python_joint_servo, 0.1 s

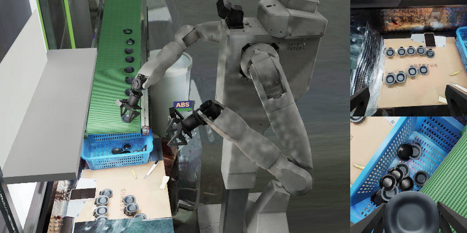R joints -59 -56 86 100 -73 -46 -14, 600 -201 279, 41 19 -89, 63 -77 13, 61. L joints -24 34 -1 -151 70 54 -59, 383 241 474, 79 1 -61, 1 -100 -1, 89. Torso joints -106. Base. Head -6 61. Camera 434 1464 1418, -5 -82 -56, -100 6 0
right.servo_j([-1.026, -0.975, 1.505, 1.747, -1.278, -0.798, -0.242])
right.gripper.move(0.061)
left.servo_j([-0.417, 0.597, -0.019, -2.633, 1.229, 0.947, -1.038])
left.gripper.move(0.089)
torso.move(-0.106)
base.move(0.000, 0.000, 0.000)
head.move(-0.100, 1.058)

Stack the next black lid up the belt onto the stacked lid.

right.servo_j([-1.030, -0.935, 1.525, 1.754, -1.321, -0.792, -0.289])
right.gripper.move(0.055)
base.move(0.000, 0.000, 0.001)
